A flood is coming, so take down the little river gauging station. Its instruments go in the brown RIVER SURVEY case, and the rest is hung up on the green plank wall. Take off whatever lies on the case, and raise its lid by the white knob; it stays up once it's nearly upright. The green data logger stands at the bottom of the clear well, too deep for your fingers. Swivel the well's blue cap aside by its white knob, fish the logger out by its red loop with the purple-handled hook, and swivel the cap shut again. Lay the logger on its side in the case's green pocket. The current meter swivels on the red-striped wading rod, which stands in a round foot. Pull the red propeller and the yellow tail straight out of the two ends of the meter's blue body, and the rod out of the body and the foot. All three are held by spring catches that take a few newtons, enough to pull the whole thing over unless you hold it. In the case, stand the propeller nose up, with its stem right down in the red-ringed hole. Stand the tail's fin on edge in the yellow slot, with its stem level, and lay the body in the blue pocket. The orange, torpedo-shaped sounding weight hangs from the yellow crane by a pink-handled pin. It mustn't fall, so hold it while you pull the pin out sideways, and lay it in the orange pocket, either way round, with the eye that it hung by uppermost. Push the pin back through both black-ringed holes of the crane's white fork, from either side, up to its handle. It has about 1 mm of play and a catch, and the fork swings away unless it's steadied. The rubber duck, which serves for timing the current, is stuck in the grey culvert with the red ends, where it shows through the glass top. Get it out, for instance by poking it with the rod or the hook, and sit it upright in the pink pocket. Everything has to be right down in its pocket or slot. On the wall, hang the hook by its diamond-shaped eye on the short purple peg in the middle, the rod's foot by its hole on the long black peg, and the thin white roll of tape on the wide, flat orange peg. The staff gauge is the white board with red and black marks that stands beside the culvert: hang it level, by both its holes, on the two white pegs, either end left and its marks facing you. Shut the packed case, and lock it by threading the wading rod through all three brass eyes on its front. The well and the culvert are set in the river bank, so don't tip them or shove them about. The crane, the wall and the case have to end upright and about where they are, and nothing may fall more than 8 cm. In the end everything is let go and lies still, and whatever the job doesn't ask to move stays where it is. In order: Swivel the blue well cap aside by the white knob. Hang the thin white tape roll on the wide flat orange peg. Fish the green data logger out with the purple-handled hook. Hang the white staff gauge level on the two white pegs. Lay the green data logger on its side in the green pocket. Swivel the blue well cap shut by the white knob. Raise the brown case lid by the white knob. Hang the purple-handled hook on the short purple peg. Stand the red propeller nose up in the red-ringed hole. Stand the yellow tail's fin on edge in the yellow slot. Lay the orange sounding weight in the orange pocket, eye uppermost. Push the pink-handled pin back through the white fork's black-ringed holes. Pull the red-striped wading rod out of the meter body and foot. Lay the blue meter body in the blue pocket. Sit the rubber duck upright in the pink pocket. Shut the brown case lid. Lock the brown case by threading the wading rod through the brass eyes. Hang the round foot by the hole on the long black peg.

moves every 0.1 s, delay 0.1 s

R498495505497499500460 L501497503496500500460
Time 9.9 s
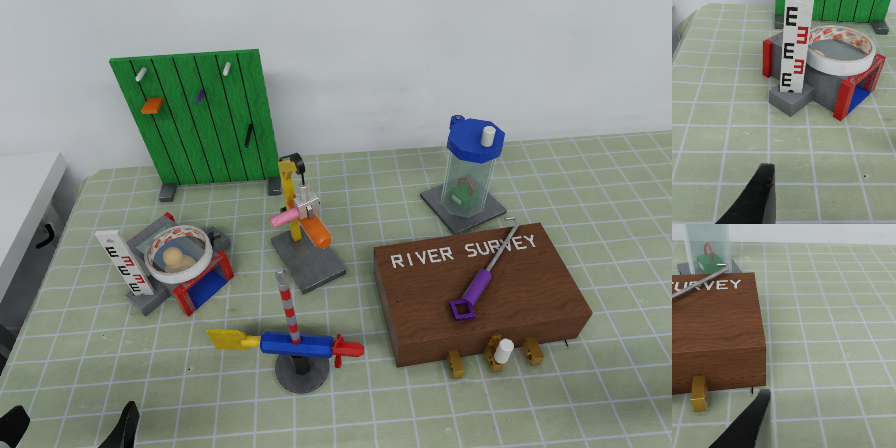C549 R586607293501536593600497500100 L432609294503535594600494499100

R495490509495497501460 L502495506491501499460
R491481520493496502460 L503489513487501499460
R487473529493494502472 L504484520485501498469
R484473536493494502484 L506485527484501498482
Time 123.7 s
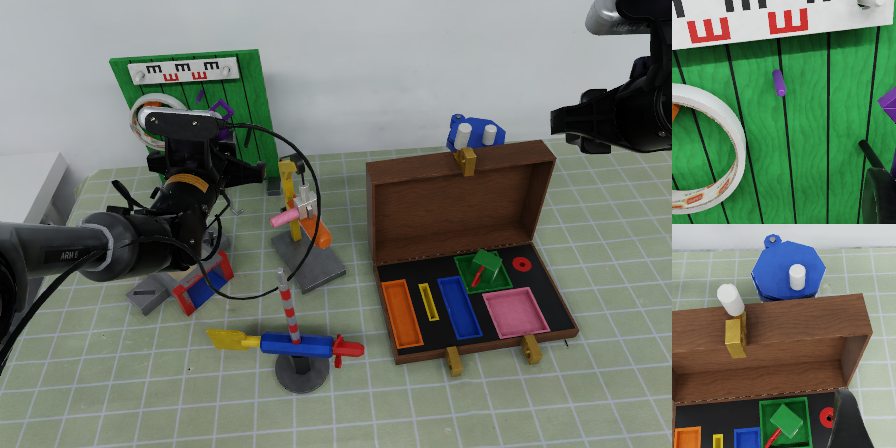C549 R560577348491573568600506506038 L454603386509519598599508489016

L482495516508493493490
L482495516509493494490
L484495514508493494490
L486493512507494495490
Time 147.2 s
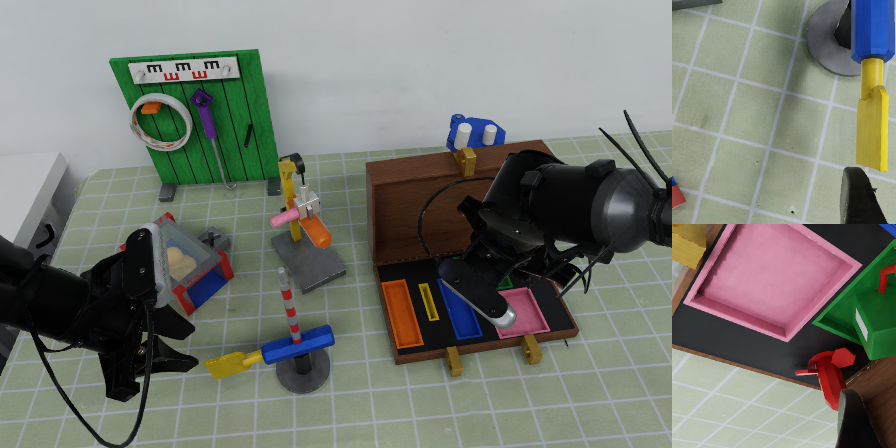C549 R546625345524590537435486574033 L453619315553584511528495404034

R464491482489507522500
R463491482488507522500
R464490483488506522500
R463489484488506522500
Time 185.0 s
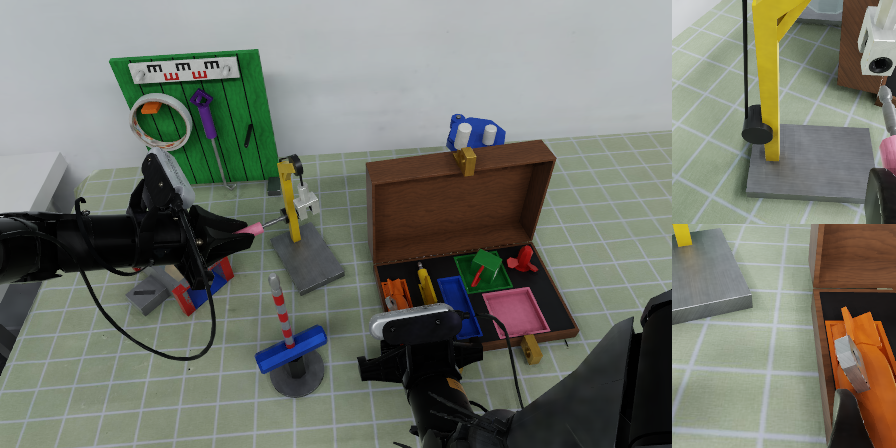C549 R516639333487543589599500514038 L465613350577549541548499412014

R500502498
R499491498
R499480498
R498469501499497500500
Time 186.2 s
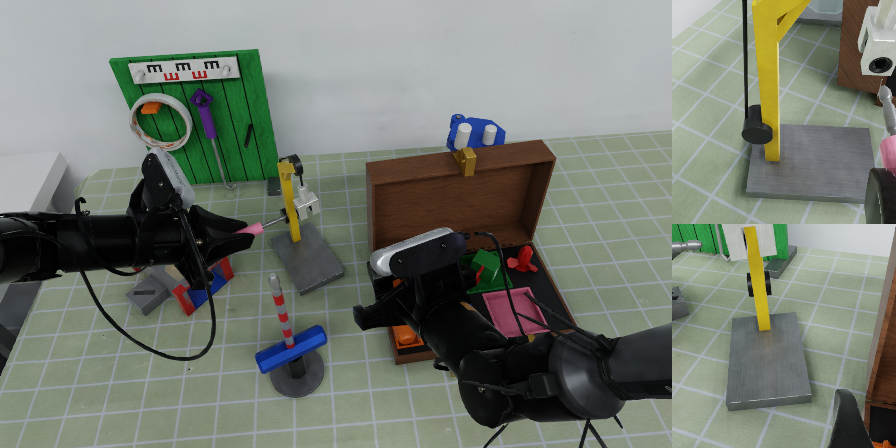C549 R509619342458539582590508542038 L465613350577549541548499412014

R478471513503480502500
R479471511503480500500
R480470510503481499500
R480470508503483497500
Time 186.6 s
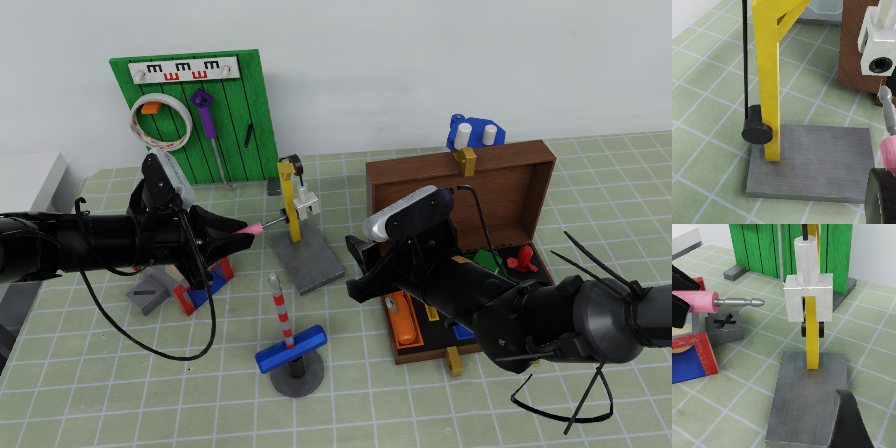C549 R501610348438536570577508563038 L465613350577549541548499412014

R480470507504484496500
R483473506505487496500
R487475505505489496500
R493484503503494497500
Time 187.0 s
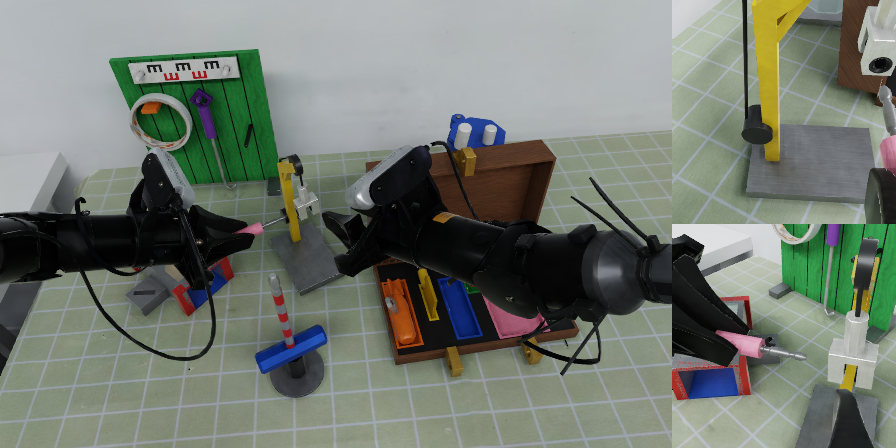C549 R495602350429535561566503575038 L465613350577549541548499412014

R498490502502497498500
R501495502
R502496502
R502495502
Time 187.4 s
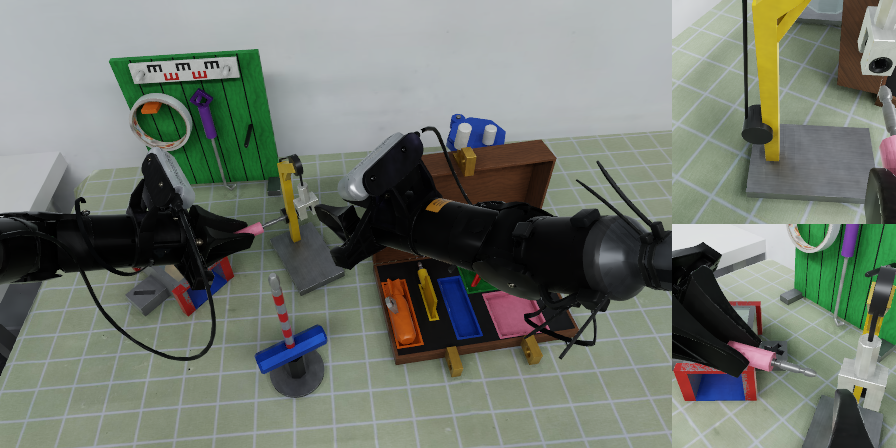C549 R494601350428536559564501577038 L465613350577549541548499412014

R502495502
R501496502
R501497501
hold
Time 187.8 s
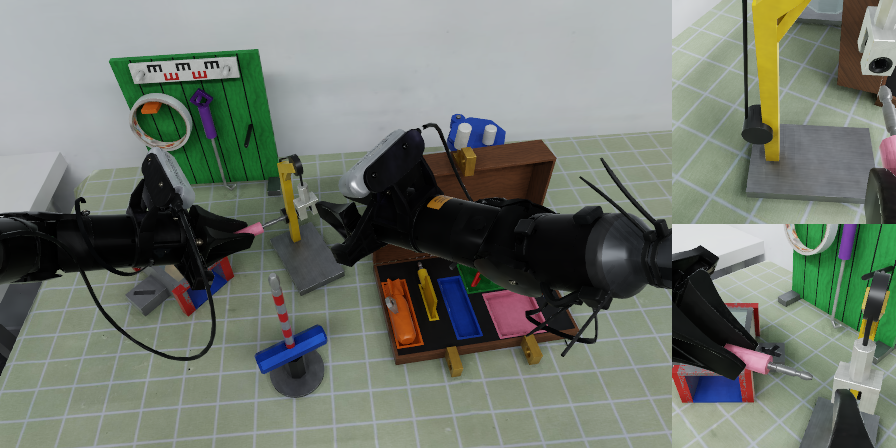C549 R494600351428535559564501577038 L465613350577549541548499412014

hold
hold
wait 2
R493504504
R487506507
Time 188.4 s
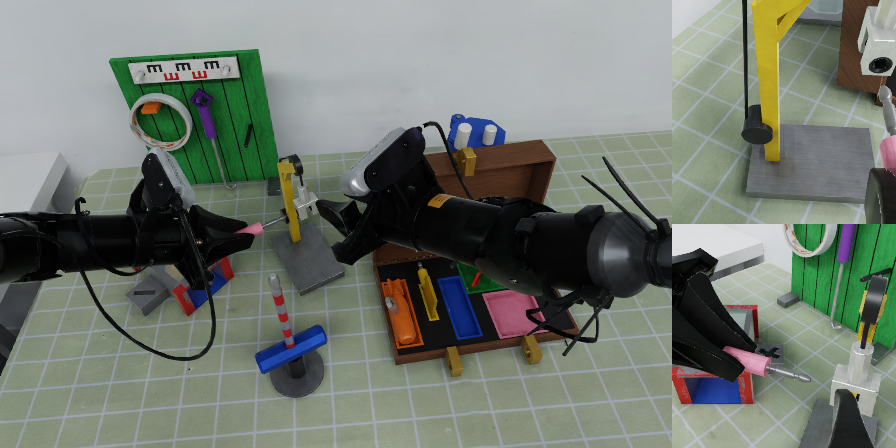C549 R494599351428535560564501577038 L465613350577549541548499412014

R481511512
R479516514
R483515510
R484514508
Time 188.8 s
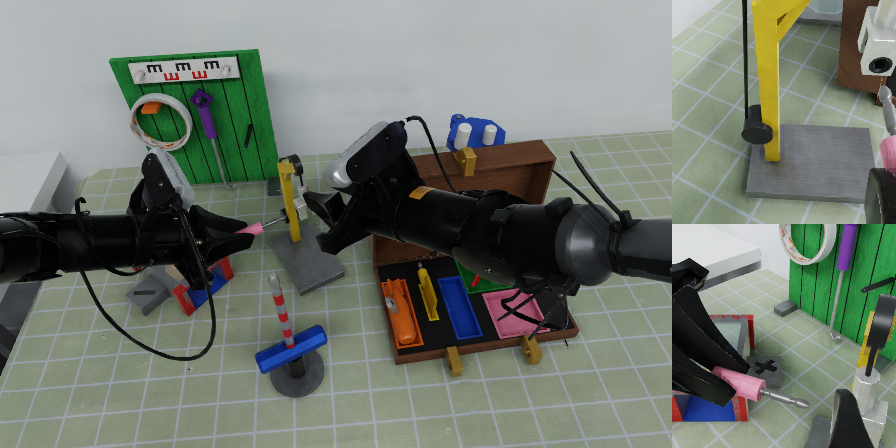C549 R490600355428534560564500577038 L465613350577549541548499412014

R485512507
R486511507
R488511506
R490510504
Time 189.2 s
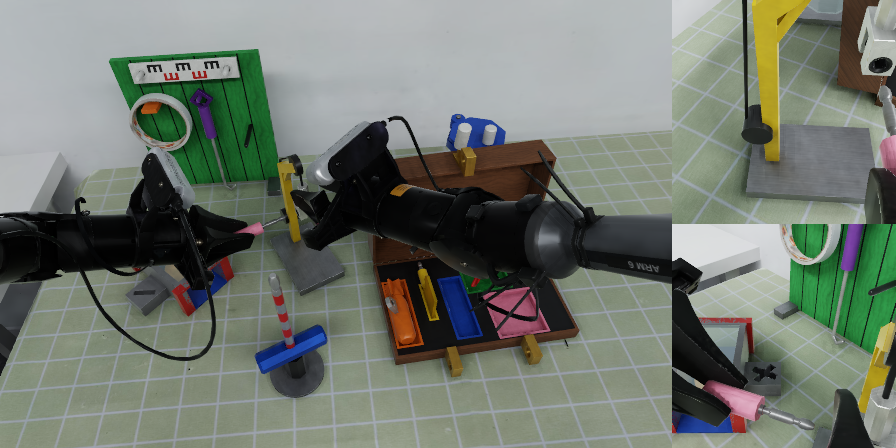C549 R486603359428534560564500577038 L465613350577549541548499412014

R491510503
R493508501
R495507500
R496507498
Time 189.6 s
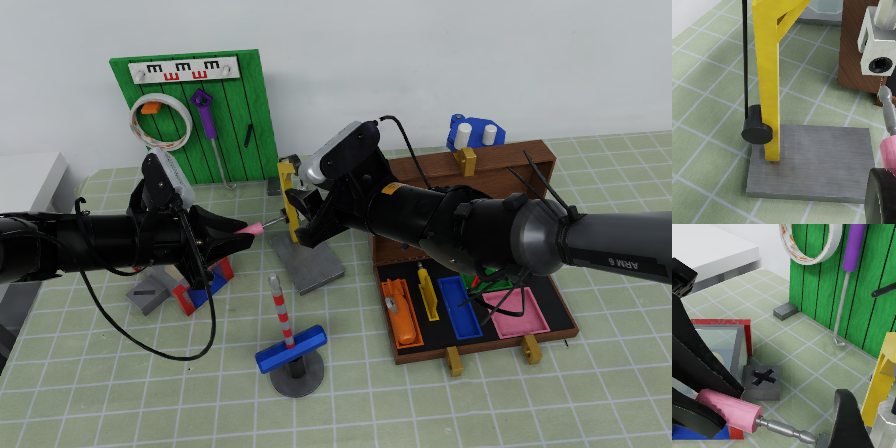C549 R485603360428535560564500577038 L465613350577549541548499412014

R496506498
R496507498
R497507498
R498506499498499499462
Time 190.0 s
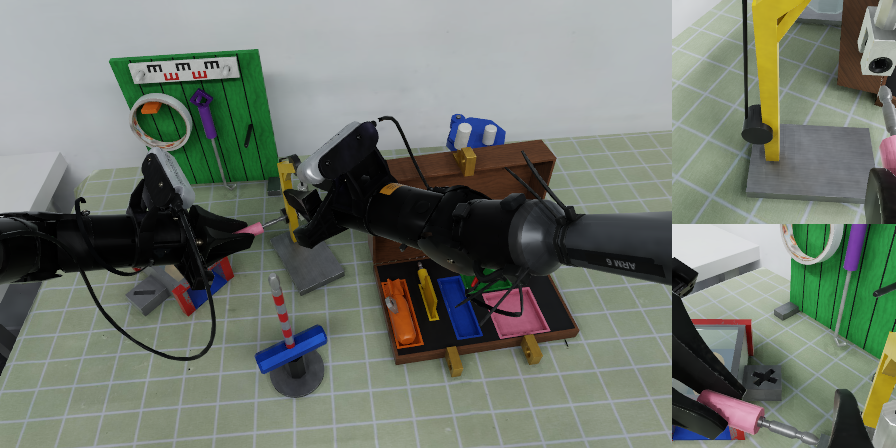C549 R484604360428535560564500577038 L465613350577549541548499412014

R499503499499500499462
R499502499499500500477
R500501500500500500488
R500500500500500500488
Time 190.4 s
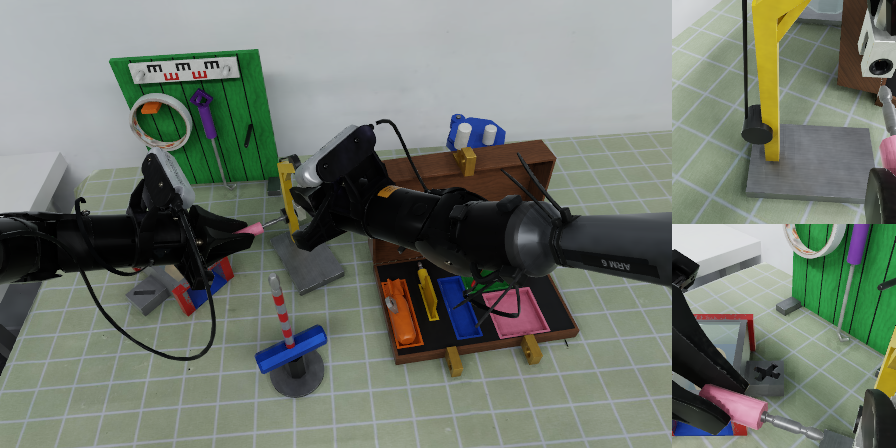C549 R484605360428536560564501577013 L465613350577549541548499412014

R499500500500500500488
L501501500500501501490
L502501500499502501490
R500500499 L504500501
R500500500 L505499503
L506498505
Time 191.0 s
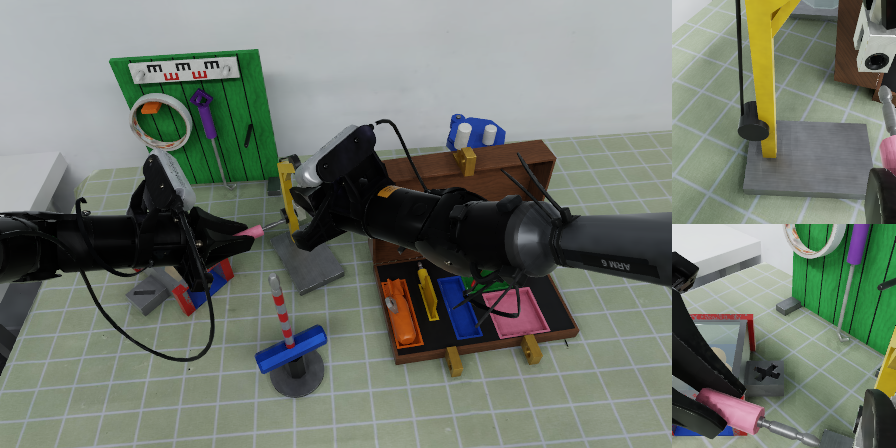C549 R484605360428536560564501577013 L466613350577550540547499412014

L506499506
L504500505
L503500505
L501501505
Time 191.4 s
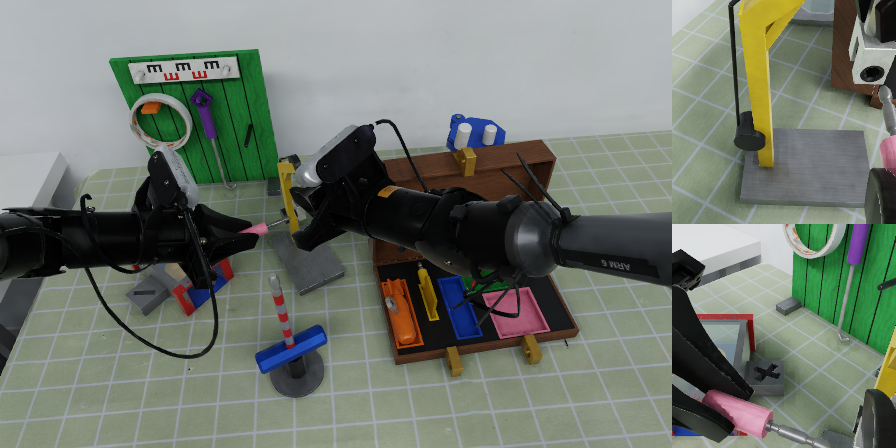C549 R484605360428536560564501577013 L467613350577550539546499411014

L501501505
L501501505
L501501505
L500501504
L500501502
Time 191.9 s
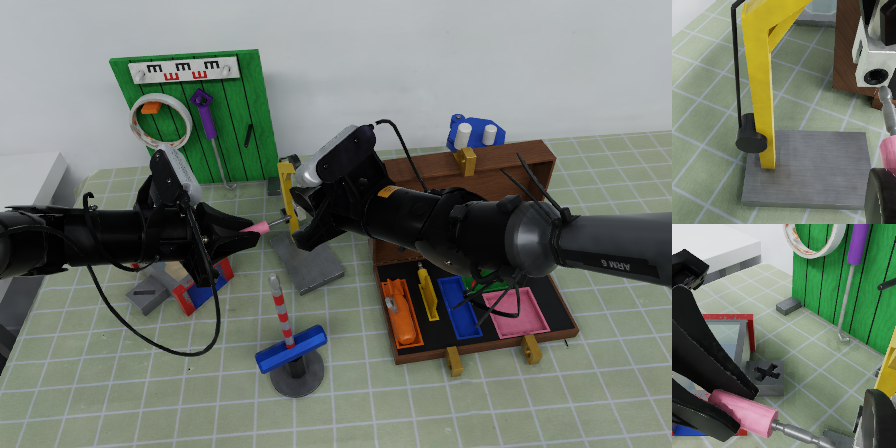C549 R484605360428536560564501577013 L467613351577550540546499411014

hold
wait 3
L500501501501500499490
L500502501501500498490
L501502501
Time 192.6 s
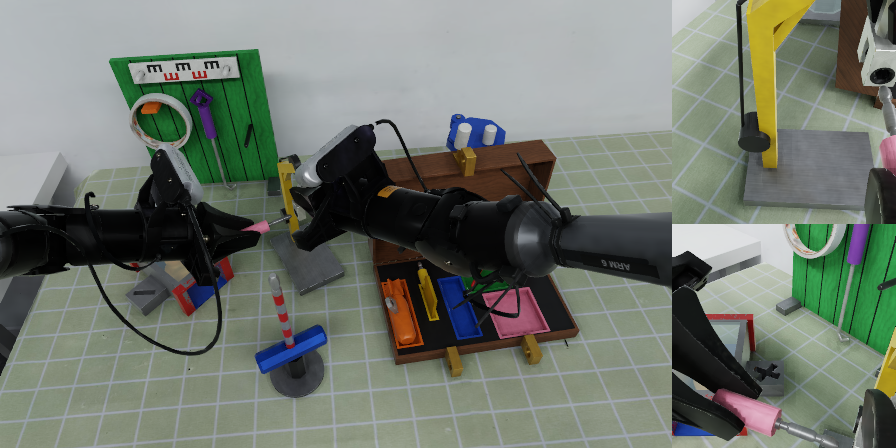C549 R484605360428536560564501577013 L467613352577549540547499412014

L503501500502501498490
L503500499
L503499499
L504499498
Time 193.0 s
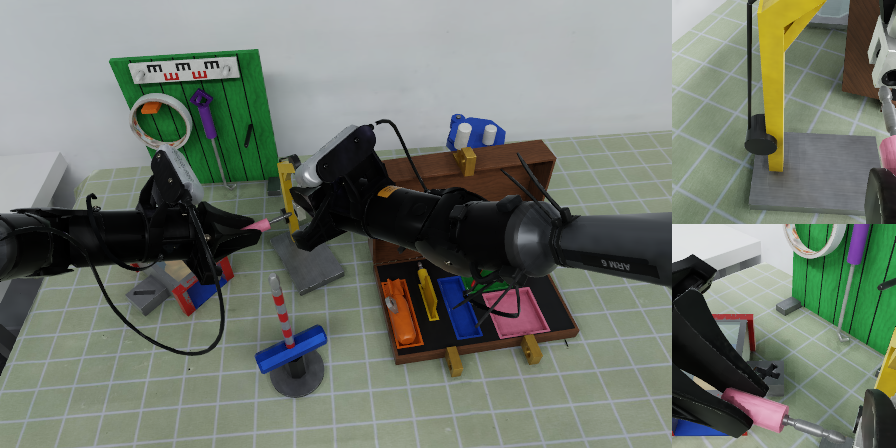C549 R484605360428536560564501577013 L467614352577548541548499412014

L504499497
L503499498
L503499498
L503499498
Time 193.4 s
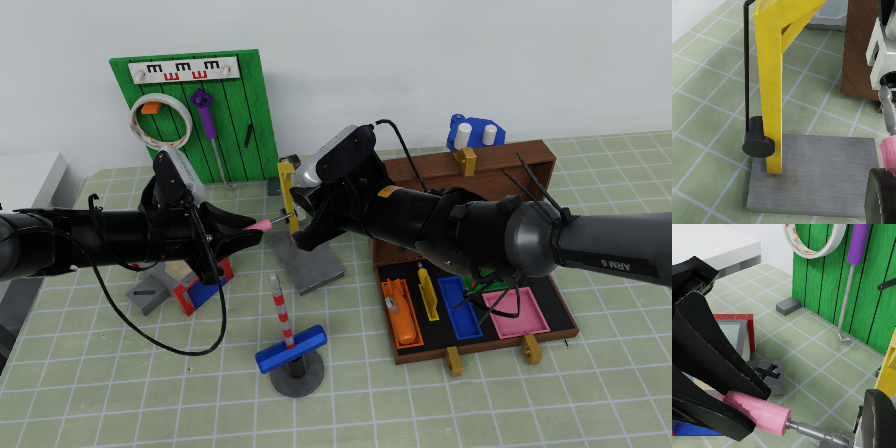C549 R484605360428536560564501577013 L468614352578548541547499412014

L503498499
L504498499
L504499500
L504499501
L503499501
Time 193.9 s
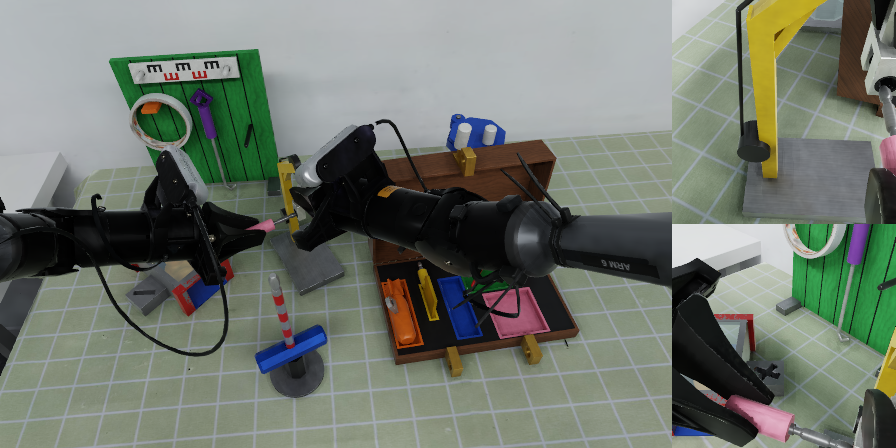C549 R484605360428536560564501577013 L469614352578548540547499412014

L503499501
L502499501
L502499501
L502499501
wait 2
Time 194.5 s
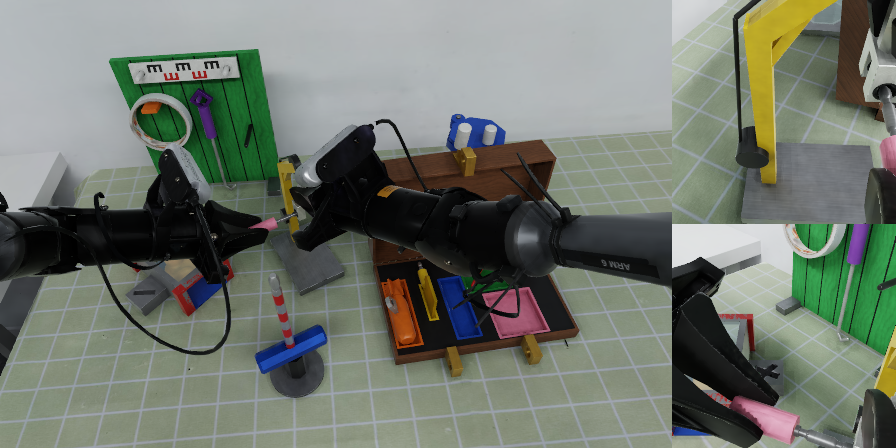C549 R484605360428536560564500577013 L470613352578547540546499411014

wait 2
L500501500
L501501500
L503501502
L505500503
L507500504
L507500504
L507500504
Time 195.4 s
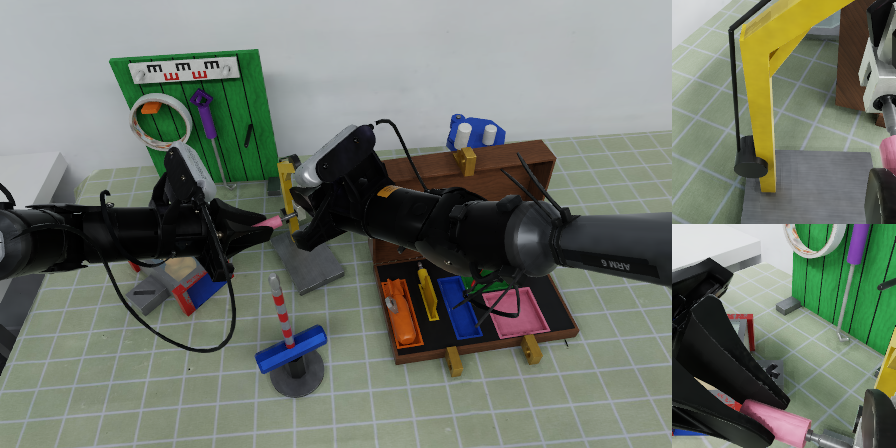C549 R484605360428536560564500577013 L472613353579547540545500411014

L507500504
L507500504
L507501504
L507500504
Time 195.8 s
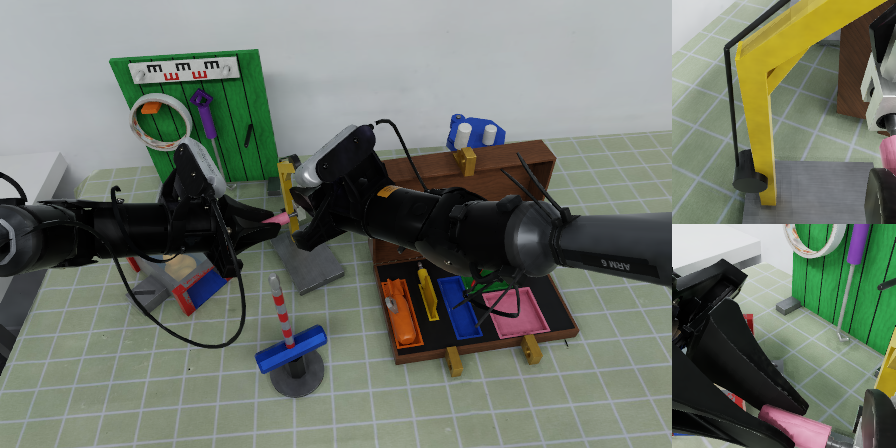C549 R484605360428536560564500577013 L474613355579547540545501411014

L507500504
L507500504
L507500504
L505500502
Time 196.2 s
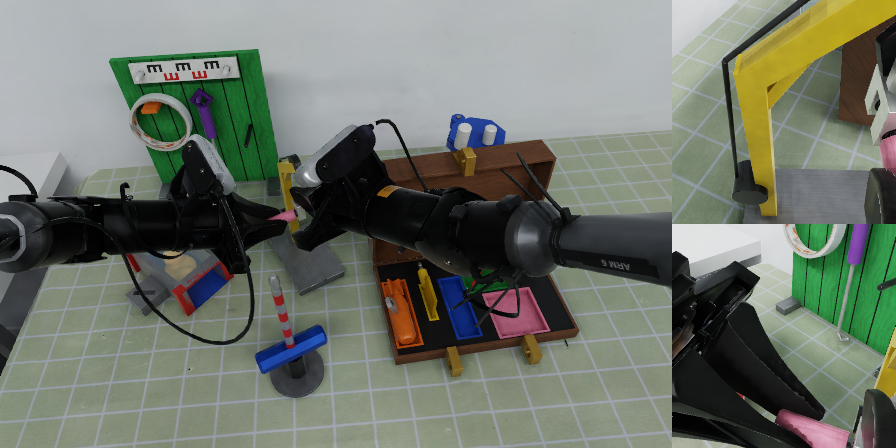C549 R484605360428536560564500577013 L476613356579547540545501411014

L502500501
hold
L502500501
L502500501
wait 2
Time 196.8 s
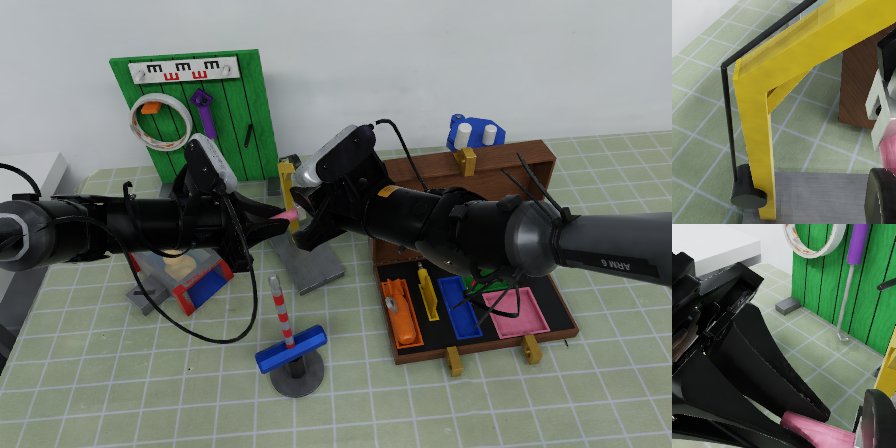C549 R484605360428536560564500577013 L476613356578547540546500411014

hold
hold
hold
hold
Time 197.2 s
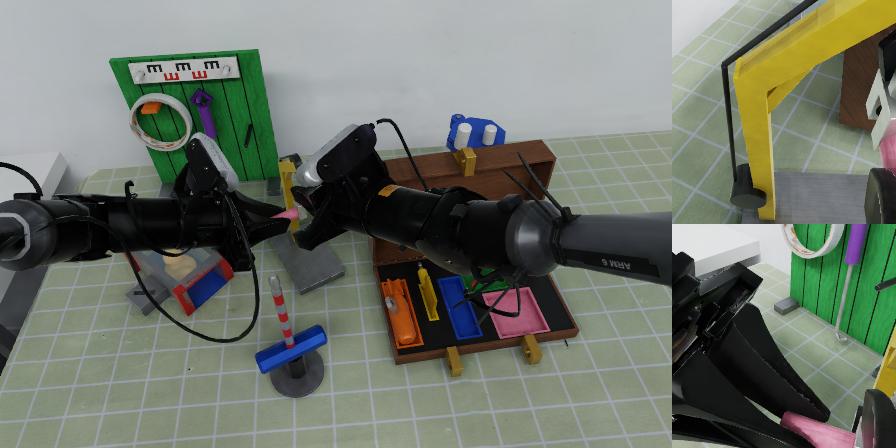C549 R484605360428536560564500577013 L476613356578547540546500411014

R499500498 L500501500500500500519
R499500498 L500500500500500500519
R499501499 L500500500500500500515
L497500500
L496500500
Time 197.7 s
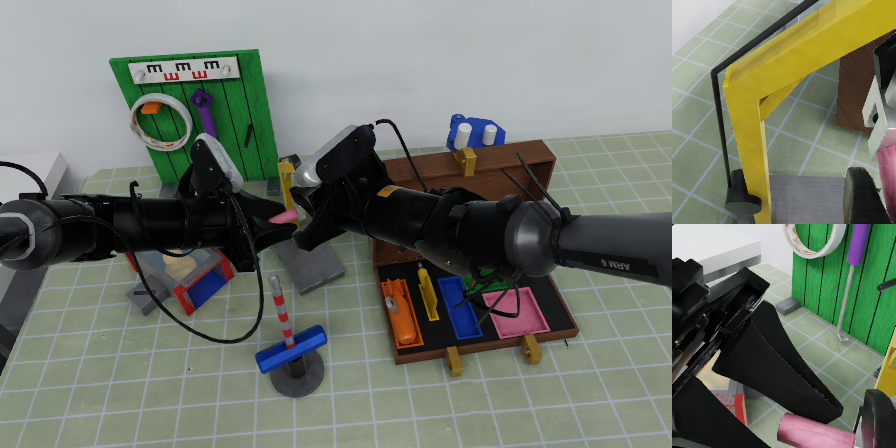C549 R484605360428536560564500577013 L478613356578548540546500411031

L497500500
L498500500
R500500500500500500524 L498499500
R500500500500500500524
R500500500500500500519
R502500501
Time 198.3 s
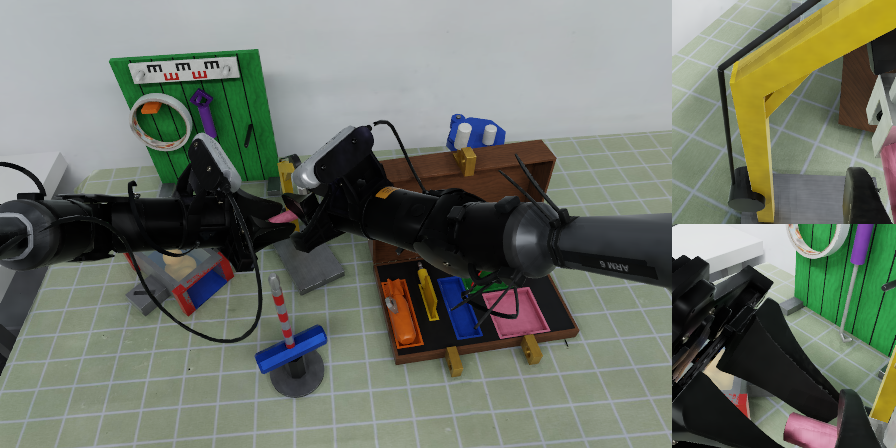C549 R483605359428536559564501577035 L477613356578548540546500411031

R502500502
R502500502
R502500502
R502500501 L490494494
L480488490
L474485486
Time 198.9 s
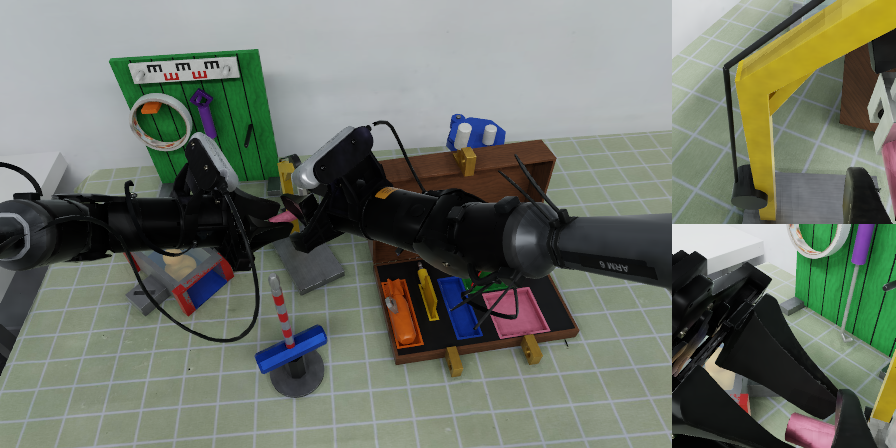C549 R483605359428536559564501577036 L475612356578547541546500411031

L474485483
R510496494 L484491486
R520492489 L493496490
R526489484498502498500 L499500494
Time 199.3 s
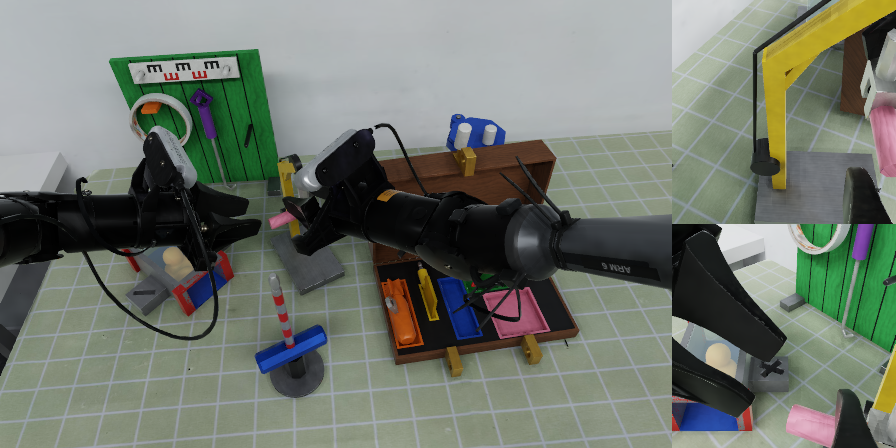C549 R484606358428537559564501577036 L467607353578547541547500412031

R527485483496504498500 L501501496
R520491486491506495500 L502502496
R516500489486509493500 L502501496
R515509492483512490500 L502501497
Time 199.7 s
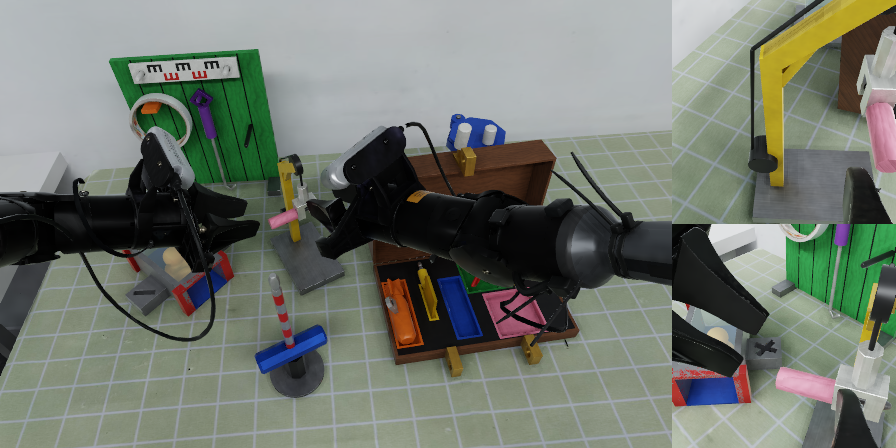C549 R492603353432542560568505573036 L467607352578547541546500411031

R513510493483513489500 L501500498
R513509493483513489500
R514509492483514490500
R516510490483515491500
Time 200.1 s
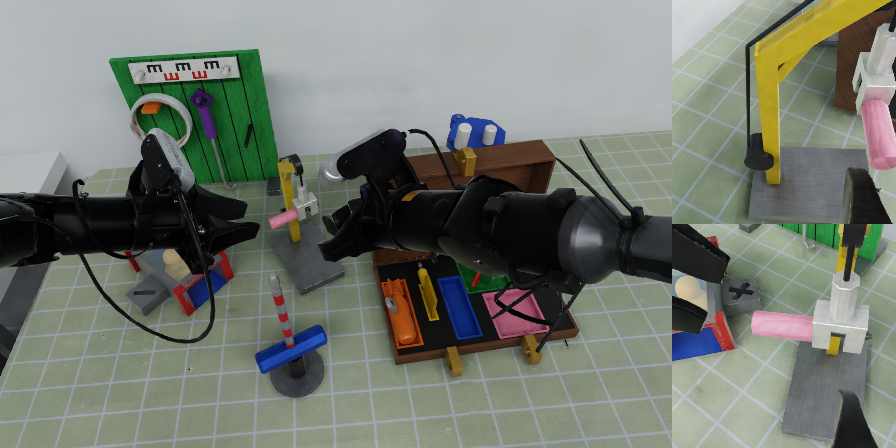C549 R497609350449564557579510560036 L467608352578547541546500411031

R517510488483516491500
R518510487484516490500
R518511486484516490500
R518514485484516489500
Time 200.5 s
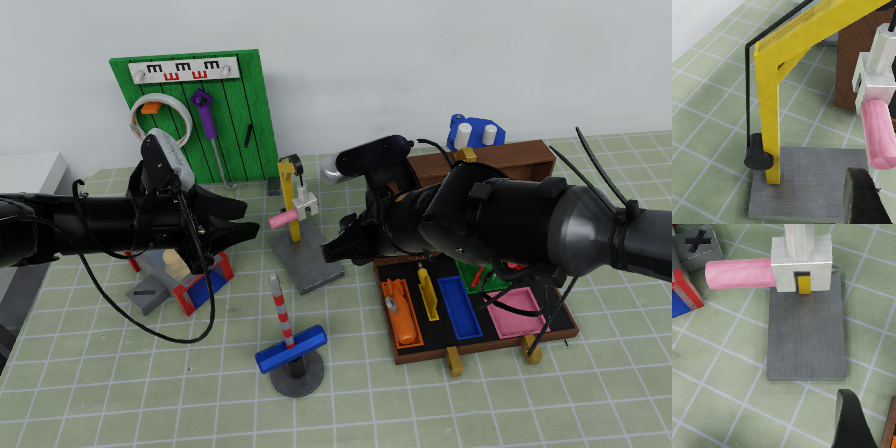C549 R502612347463577553588511546036 L467608352578547541546500411031

R519517484484516489500
R520519482484516489500
R520518482484516489500
R514512487489512492500
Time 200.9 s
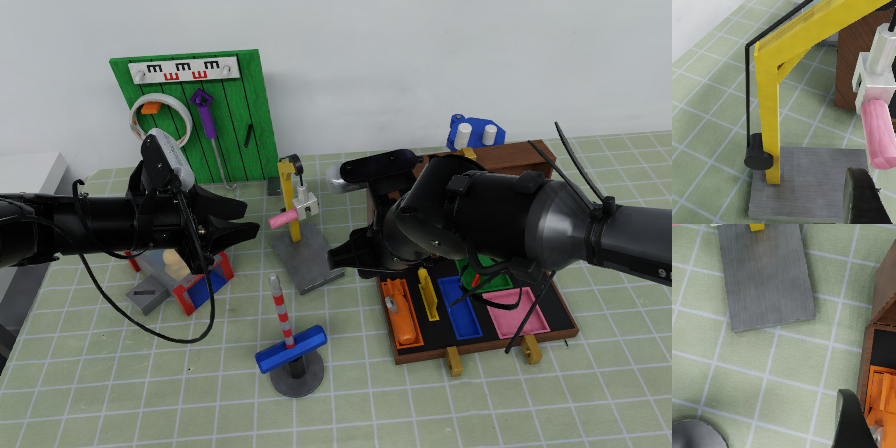C549 R508618342481588543596507528036 L467608352578547541546500411031

R511511489492509494500
R508511491494507495500
R507512492494507495500
R506509494495505496500
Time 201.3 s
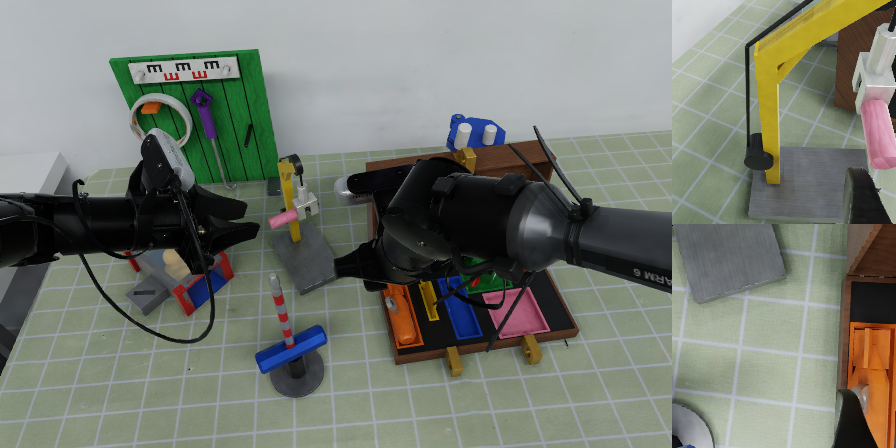C549 R511622338490593536598503518036 L467608352578547541546500411031

R504508496497503497500
R502506498
R502507499
R502509499
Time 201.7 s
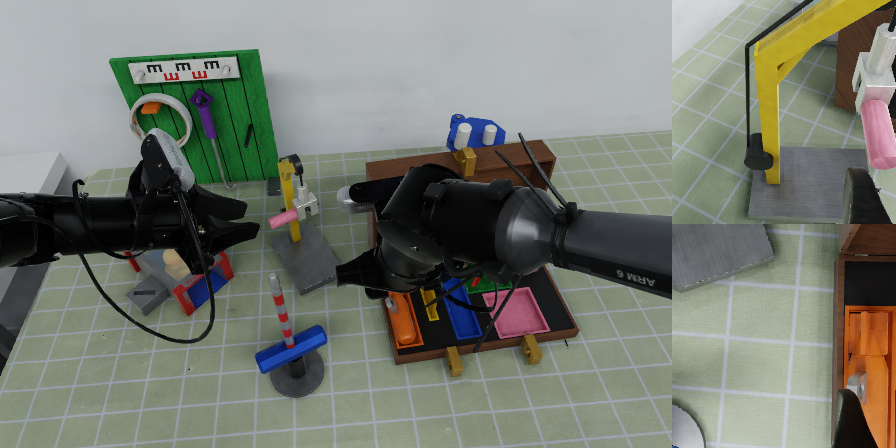C549 R512625337493594533599502514036 L467608352578547541546500411031

R502510499500501498500
R502509499
R503506499
R502503499
